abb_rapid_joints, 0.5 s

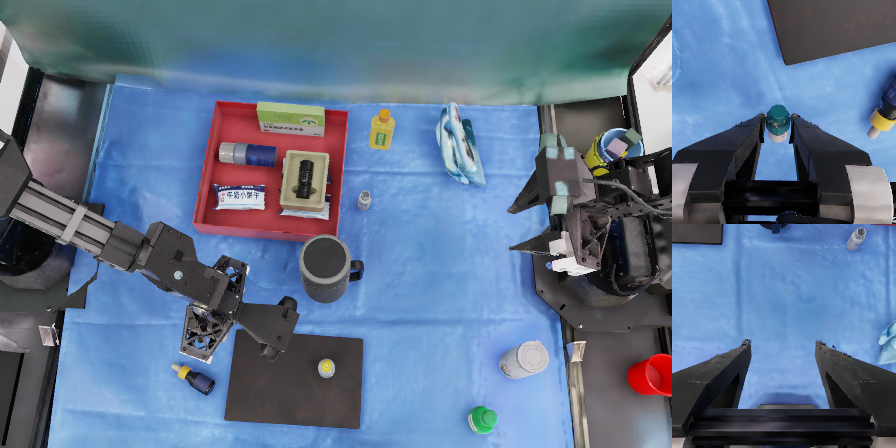R joints -1 -54 49 0 63 0, -5 -269 244, 0 57 -82, 100 1 1, 46. L joints -17 10 28 -1 59 0, -98 157 50, 4 14 -99, -95 30 0, 18. Camera -272 -29 942, 35 0 -94, 3 -100 1
T_ROB_R: MoveAbsJ [-0.8,-53.9,48.7,0.4,62.7,-0.4], vmax, fine, tool0;
T_ROB_R: g_MoveTo 46.2;
T_ROB_L: MoveAbsJ [-17.4,10.4,27.8,-0.5,58.6,0.2], vmax, fine, tool0;
T_ROB_L: g_MoveTo 18.1;

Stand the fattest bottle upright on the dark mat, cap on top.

T_ROB_R: g_MoveTo 46.1;
T_ROB_L: MoveAbsJ [-18.8,-3.5,49.0,-1.8,16.8,1.1], vmax, fine, tool0;
T_ROB_L: g_MoveTo 0.0;
